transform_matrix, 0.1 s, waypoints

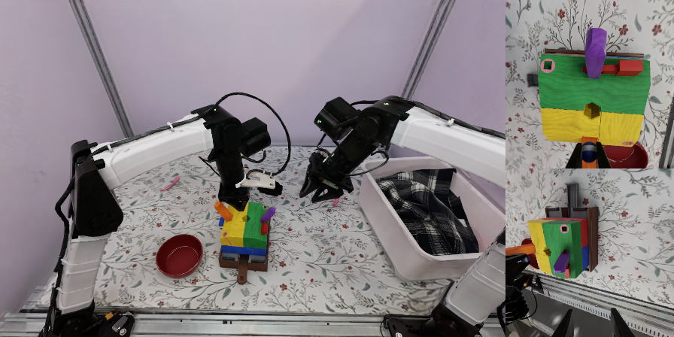R 231 -118 226, 2 45 -89, -9 -89 -45, 33. L 242 51 176, 1 -13 -99, -100 3 -1, 13. Camera -172 9 649, 77 2 -64, 2 -100 -1
right matrix: 0.996 -0.086 0.024 0.231 -0.087 -0.887 0.453 -0.118 -0.018 -0.453 -0.891 0.226; gripper: 0.033
left matrix: -0.027 -1.000 0.006 0.242 -0.991 0.026 -0.133 0.051 0.133 -0.009 -0.991 0.176; gripper: 0.013

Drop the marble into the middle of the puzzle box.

right matrix: 0.996 -0.089 0.023 0.231 -0.090 -0.885 0.457 -0.117 -0.020 -0.457 -0.889 0.226; gripper: 0.034
left matrix: -0.019 -1.000 0.003 0.241 -0.984 0.018 -0.177 0.043 0.177 -0.006 -0.984 0.169; gripper: 0.000
